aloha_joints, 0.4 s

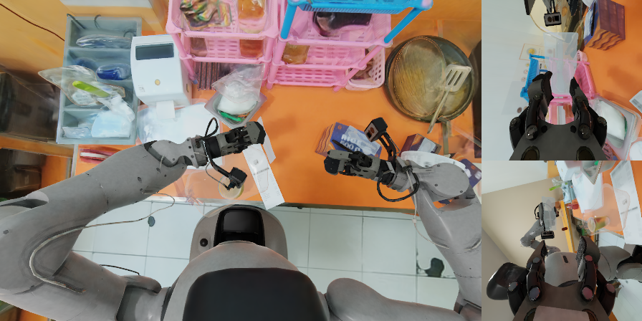R joints 123 -10 -118 -113 89 9 55, 360 -218 318, 25 93 -25, -21 -20 -96, 59. L joints 120 71 -110 -118 37 43 34, 412 -32 320, 31 -94 -12, -24 4 -97, 31. Camera 285 13 931, 10 0 -100, 4 -100 0
[2.101, 1.242, -1.915, -2.059, 0.649, 0.744, 0.586, 0.26, 2.140, -0.173, -2.059, -1.972, 1.550, 0.162, 0.967, 0.49]

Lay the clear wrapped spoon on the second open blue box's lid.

[2.209, 1.254, -2.029, -2.002, 0.735, 0.803, 0.519, 0.21, 2.134, -0.061, -2.045, -2.052, 1.572, 0.154, 0.862, 0.50]
